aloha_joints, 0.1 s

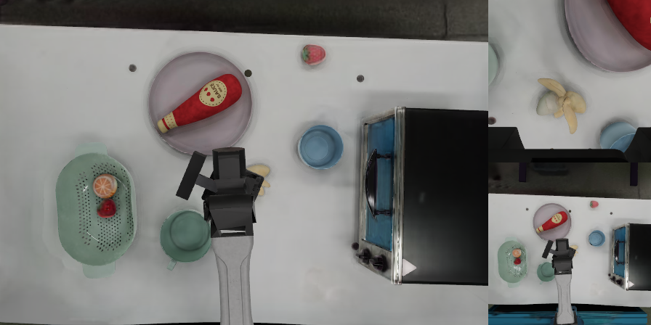R joints 4 133 131 -78 2 -64, 473 -13 152, 18 -2 -98, 91 -38 17, 41. Camera 516 27 1046, 2 -2 -100, 2 -100 2
[0.069, 2.323, 2.285, -1.357, 0.035, -1.116, 0.55]

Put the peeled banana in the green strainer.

[0.048, 2.380, 2.301, -1.350, 0.034, -1.181, 0.56]
